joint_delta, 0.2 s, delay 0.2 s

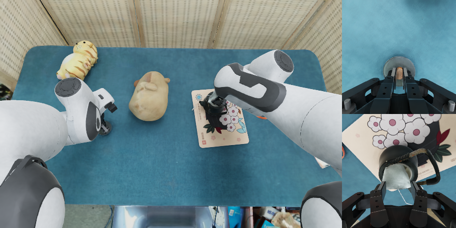R joints -6 29 13 -114 25 149 50, 634 -131 98, 12 34 -93, -94 34 0, 45. L joints -5 20 11 -139 -10 158 12, 482 320 35, 0 0 -100, -66 -75 0, 11. Camera 224 26 879, 37 2 -93, 10 -100 1

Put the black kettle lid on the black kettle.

R660518365577283393734463 L499496502499502497498489
